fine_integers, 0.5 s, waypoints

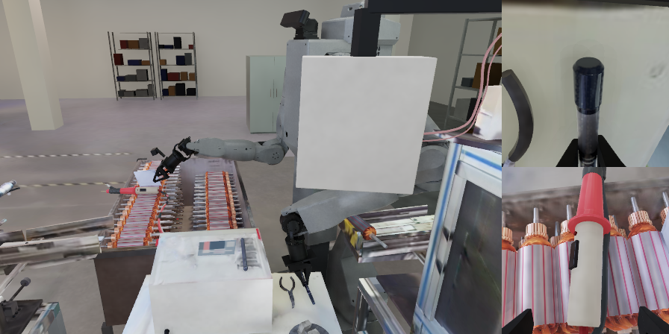R 687 -284 164, 69 -22 -69, -32 -95 -2, 67. L 299 451 23, -17 23 -96, -96 20 22, 12. Camera 765 1237 747, -32 -88 -34, -94 34 0
68692,-28389,16423,27546,-4554,11798,6688,29924,45135,2306,-19278,24260,4543,1173

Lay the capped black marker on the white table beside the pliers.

68692,-28376,16421,27549,-4553,11798,6806,30176,45197,1821,-19285,24329,4383,0
